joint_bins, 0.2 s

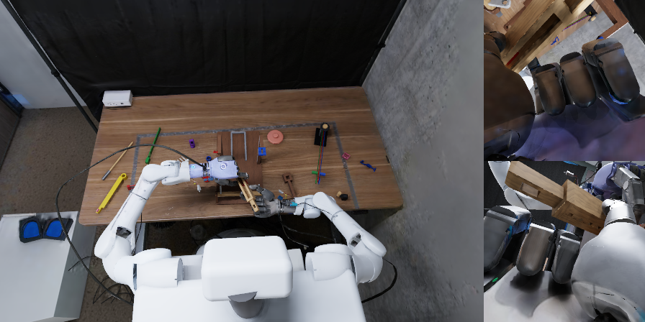R joints -49 -48 -36 -86 99 -58 46, 362 -29 200, 6 54 84, 35 -80 49, 31, tips -61 -146 236, -58 -184 236, -27 -148 136, -6 -149 133, 15 -156 127. L joints 37 46 25 -106 56 -57 0, 408 -8 199, 18 -45 -87, 33 -81 49, 26, tips -53 155 228, -54 191 229, -23 156 128, -4 159 124, 14 165 116. Camera -113 17 1304, 48 -2 -87, -4 -100 0

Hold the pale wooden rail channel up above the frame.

127 126 129 125 130 127 126 113 126 132 129 126 124 129 128 128 128 128 128 128 128 128 128 128 128 128 128 128 128 128 0 128 128 128 128 128 128 128 128 128 128 128 128 128 128 128
